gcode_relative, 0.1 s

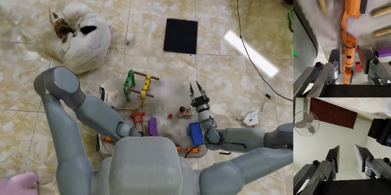R 483 -252 185, 97 22 -4, -22 93 -30, 30. L 209 -10 23, 0 -35 -94, 99 -14 5, 29. Camera -4 -2 1285, 35 -1 -94, -1 -100 0

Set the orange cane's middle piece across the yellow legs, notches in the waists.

T1 G91 G1 X0.0 Y0.0 Z0.0 A0.0 B0.0 C0.0 S30.3
T2 G91 G1 X-0.3 Y-1.0 Z-3.2 A0.0 B0.0 C0.0 S29.4
